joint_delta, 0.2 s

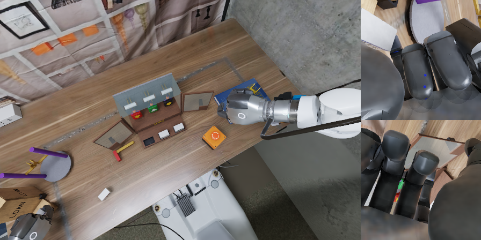R joints -59 -69 18 -130 -66 58 24, 482 -262 253, 65 -36 -67, -48 -88 -1, 42, tips -53 -133 240, -51 -187 240, -11 -127 172, 11 -127 167, 23 -134 139. L joints 73 71 -7 -80 115 -26 44, 486 544 71, 68 46 -57, 56 -83 -1, 41, tips -75 140 220, -76 195 222, -32 148 128, -13 151 125, 2 166 111. Camera 351 12 776, 29 -16 -94, -47 -88 0

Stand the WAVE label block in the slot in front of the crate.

R500500500500500500500502t500500500 L480486512518522505513459t500500500l500500500
